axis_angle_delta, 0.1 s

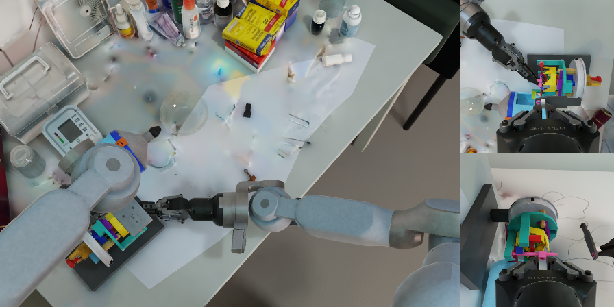R 493 10 138, 59 81 2, 0 -2 100, 13. L 496 30 249, 24 0 -97, -13 99 -3, 8. Camera 126 24 1280, 28 -21 -94, -59 -81 0

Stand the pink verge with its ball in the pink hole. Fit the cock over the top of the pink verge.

right position: -0.2 -0.3 -0.5; rotation: 1.00 0.09 0.03 1.9; gripper: 0.0
left position: 0.0 0.0 0.0; gripper: 0.0
